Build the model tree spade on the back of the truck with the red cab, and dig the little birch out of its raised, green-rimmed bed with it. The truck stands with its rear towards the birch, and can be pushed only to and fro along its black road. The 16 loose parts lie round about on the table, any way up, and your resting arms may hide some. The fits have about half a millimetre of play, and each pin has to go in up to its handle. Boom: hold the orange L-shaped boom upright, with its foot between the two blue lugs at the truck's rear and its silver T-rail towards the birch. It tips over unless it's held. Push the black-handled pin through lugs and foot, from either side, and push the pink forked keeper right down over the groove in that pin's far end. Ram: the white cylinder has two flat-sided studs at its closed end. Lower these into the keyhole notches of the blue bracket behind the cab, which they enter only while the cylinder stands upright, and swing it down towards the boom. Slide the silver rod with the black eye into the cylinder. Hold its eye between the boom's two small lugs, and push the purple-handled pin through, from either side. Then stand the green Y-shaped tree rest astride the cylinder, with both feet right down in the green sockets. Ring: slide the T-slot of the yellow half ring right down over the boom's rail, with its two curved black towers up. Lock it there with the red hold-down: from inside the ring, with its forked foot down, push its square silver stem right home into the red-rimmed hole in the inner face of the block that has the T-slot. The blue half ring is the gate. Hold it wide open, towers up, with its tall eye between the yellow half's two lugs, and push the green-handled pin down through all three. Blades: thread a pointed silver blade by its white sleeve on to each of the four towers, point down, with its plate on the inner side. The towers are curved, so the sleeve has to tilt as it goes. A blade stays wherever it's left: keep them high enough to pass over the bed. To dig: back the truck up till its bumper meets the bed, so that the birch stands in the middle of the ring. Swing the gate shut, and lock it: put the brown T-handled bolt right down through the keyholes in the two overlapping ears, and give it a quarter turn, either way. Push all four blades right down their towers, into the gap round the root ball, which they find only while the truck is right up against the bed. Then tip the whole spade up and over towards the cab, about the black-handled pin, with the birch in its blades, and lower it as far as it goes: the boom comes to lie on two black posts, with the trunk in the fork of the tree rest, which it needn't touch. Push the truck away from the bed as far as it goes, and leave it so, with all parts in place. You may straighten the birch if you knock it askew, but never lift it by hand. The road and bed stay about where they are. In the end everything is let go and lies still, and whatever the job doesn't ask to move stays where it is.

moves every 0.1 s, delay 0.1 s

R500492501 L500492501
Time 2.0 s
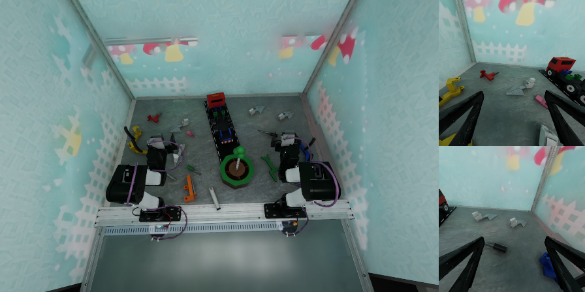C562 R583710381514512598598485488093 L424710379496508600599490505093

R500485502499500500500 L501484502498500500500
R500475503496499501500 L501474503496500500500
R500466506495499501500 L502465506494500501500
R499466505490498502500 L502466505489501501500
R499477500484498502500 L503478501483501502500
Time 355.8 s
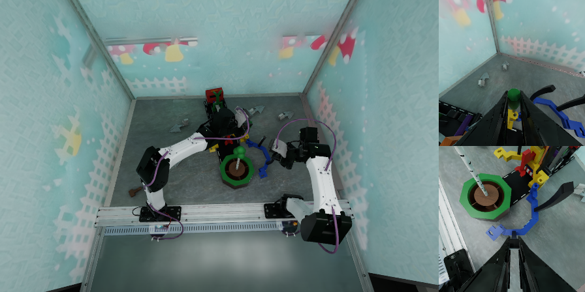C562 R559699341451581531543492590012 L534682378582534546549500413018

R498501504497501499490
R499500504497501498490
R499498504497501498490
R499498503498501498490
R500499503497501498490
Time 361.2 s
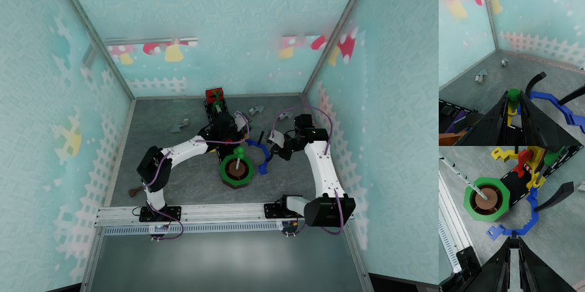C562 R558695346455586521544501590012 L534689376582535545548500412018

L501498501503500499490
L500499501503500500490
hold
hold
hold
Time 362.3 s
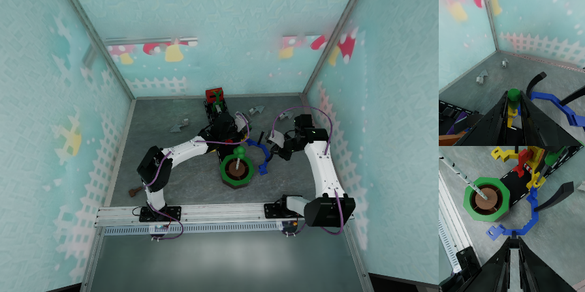C562 R558695346455586521544501590012 L534689376582534546548502412018

hold
L501502500
L501505500
L501506500
L501509499
L501510499
L501508499
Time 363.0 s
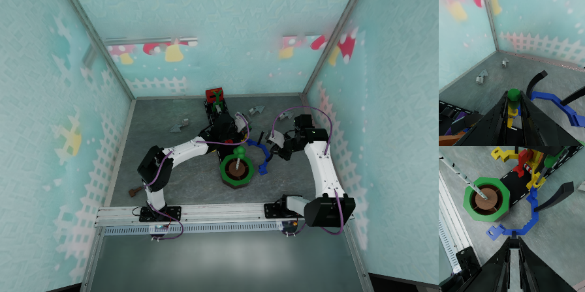C562 R558695347454586522544501590012 L534690376582534546548503412018

L501505500
L501503500
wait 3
L500505499
L499508499498500501490
L499511499498500502490
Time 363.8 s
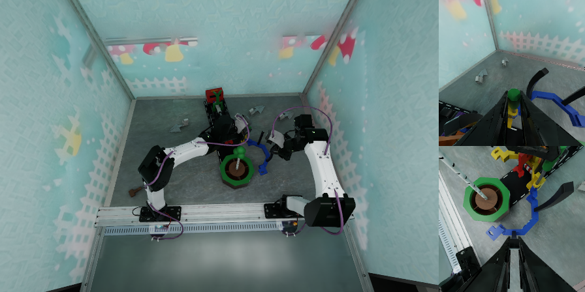C562 R558695347454586522544501590012 L534691376582533546548503412018

L499512499497500503490
L498514499497500503490
L497515498496500504490
L497518498496500504490
L496521497495500505490
L496524497495500506490
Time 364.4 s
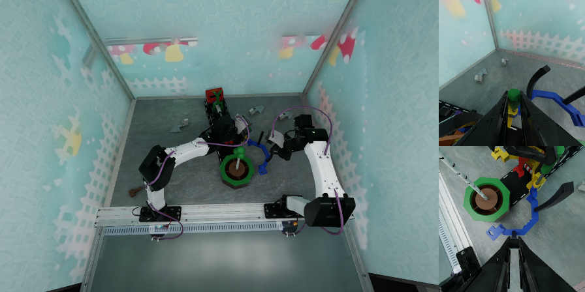C562 R557695346454586521544501590012 L534693376582534546548503412018

L495527497494500506490
L495527497494500506490
L494530496493500507490
L494532496493500508490
L494533496492500508490
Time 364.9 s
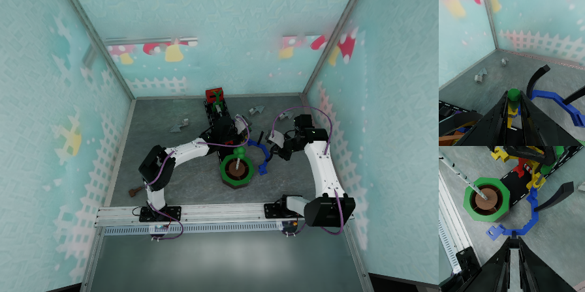C562 R557695347454586521544501590012 L534693376582534546548503412018

L494530496493500507490
L494525496494500506490
L494525496494500506490
L494524496494500506490
L494524496494500506490
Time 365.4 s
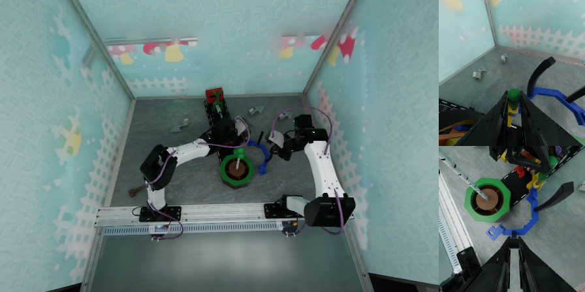C562 R557695346454586521544501590012 L534697376581536546548502412018

L494524496494500506490
L494523496494500506490
L494523496494500506490
L494523496494500506490
L494523496494500506490
L494523496494500506490
L494523496494500506490
L494522496494500506490
L494522496494500506490
L494522496494500506490
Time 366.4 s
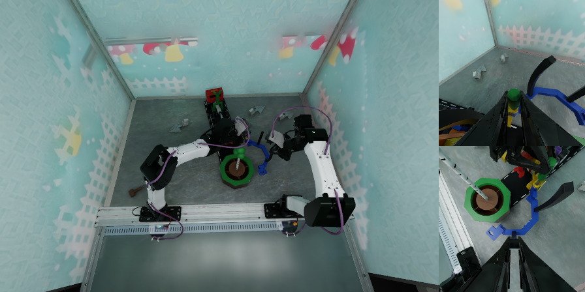C562 R557695346454586521544502590012 L534698376581536546548503412018

L494522496494500506490
L494522496494500506490
L494522496494500506490
L494521496494500506490
L494521496494500506490
L495520496494500506490
L495520495494500506490
L495520495494500506490
L495520496494500506490
L494520496494500506490
L495520496494500506490
L495519496494500506490
L495519496494500506490
R499500500500500500490 L495519496494500506490
R497499500500499501490 L495519496494500506490
R497499500500499501526 L495519496494500506490
R498499500500499501526 L495519496494500506490
R498499500500499501523 L495519496495500505490
R497499500 L495517497495500505490
R497499500 L496517496495500505490
R497499500 L496517496495500505490
R497499500 L496517496495500505490
R497499500 L496517496495500505490
R497499500 L495517496495500505490
R497499500 L496521496495500505490
R498499500 L496525497495500505490
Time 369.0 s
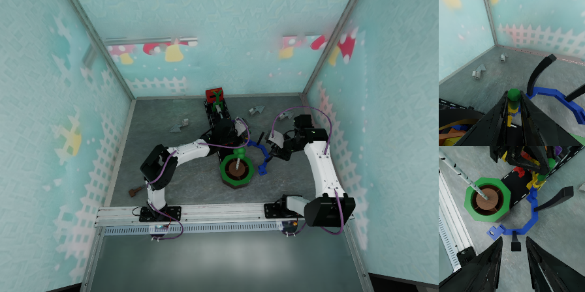C562 R557695346454586521543502590036 L534698376581537545548503412018

R498499500 L496528496495500505490
L495531496495500505490
R499499500 L496530496495500504490
L495528497495499503490
L496530497495499503490
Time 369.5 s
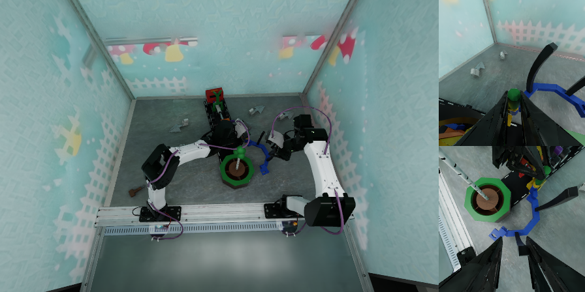C562 R557695346454586521543502590036 L534702376581537545547503412018

L496533496494499504490
R498499500 L496535496493499505490
L495537496493499506490
R498499500 L494539496492499506490
L493541495491499507490
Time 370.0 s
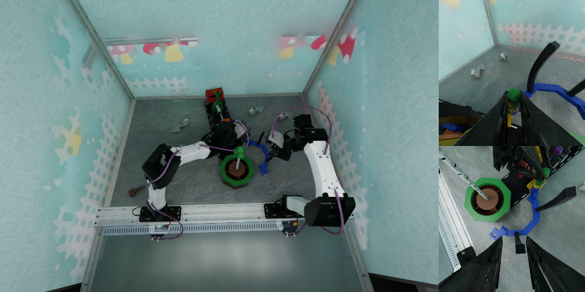C562 R557695346454586521543502590036 L534702376582535546548504412018

L493544494490499509490
L493545493489500509490
L493544493490500509490
L492541493490500509490
L493541492490500509490
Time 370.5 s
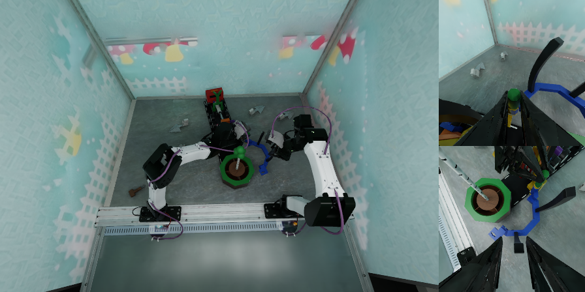C562 R557695346453586521543502590036 L534704376582535546548504412018

L493541492490500509490
L493541493490500509490
L493541493490500509490
L493541493490500509490
L493541492490500509490
R505496498 L495532494493500507490
R510493495 L497524496495500505490
R517488492 L499512499498500502490
R523484489 L500501502501500499490
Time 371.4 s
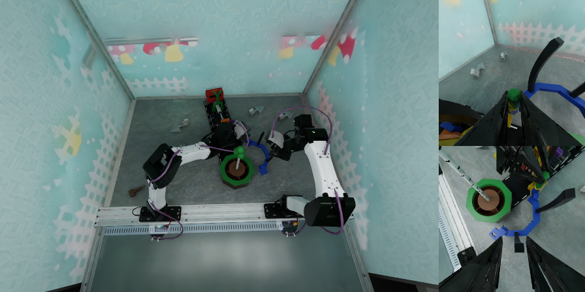C562 R557694346453586521543502590036 L534704376582534546548504412018

R529478491501500499500 L501494503503500497490
R532475492502499498500 L502488503504500496490
R530479506501500496500 L503487502504500495490
R527485517501500495500 L503485503504500495490
R523492526499501494500 L503483503505500495490
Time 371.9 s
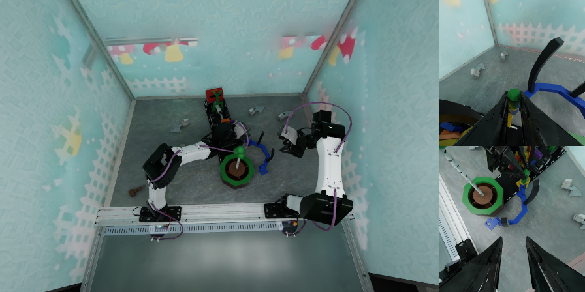C562 R568685348455586527546496589036 L534704376582534546548504412018

R522499532499504492500 L503482503505500494490
R521503536499506491500 L504481503505500494490
R520505541499508489500 L504480504506500494490
R517507546500509489509 L504480504506500494526
R513509549501510490509 L504480504506500494526
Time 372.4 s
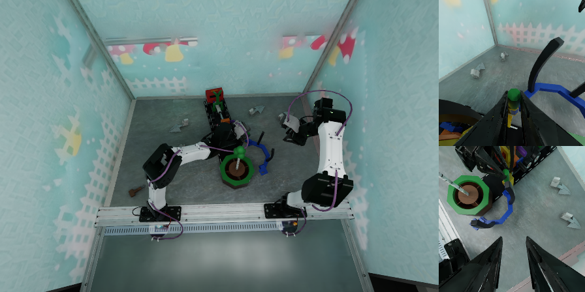C562 R573685361460588526548495588038 L534704376582534546548504412018

R511510549502511490506 L504480504506500494524
R509510549503512490500 L504474505507500493500
R507510551504512491500 L505467506508500491500
R505510551504512491500 L505465506508500491500
R503511552505513492508 L504461506508500491500
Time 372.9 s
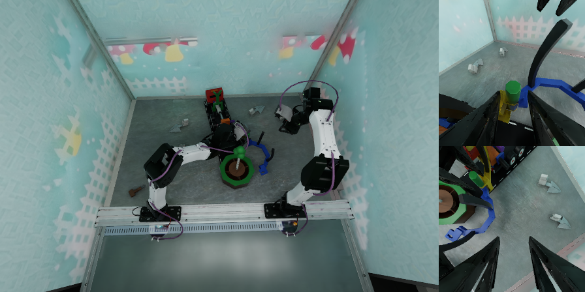C562 R573690377468590528553492585045 L534707376581537545548503412042

R500511552505513492508 L502457505508500491500
R499510551506514493506 L501454505508500491500
R496510551507514493505 L498451504508500491500
R495510550508514494505 L496446504509500491500
R493510550508514494500 L494441504510500490500
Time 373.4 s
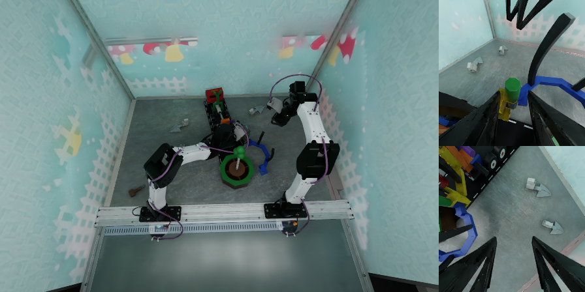C562 R568697395476591533561488578056 L533708375580539545548502412042

R499504538507512495500 L496442504510500490500
R497505538508512495500 L492445500510501490500
R495506538508512496500 L489450496509501491500
R490508544509513496500 L484452493509501491500
R484512547510512497500 L480452491509501491500
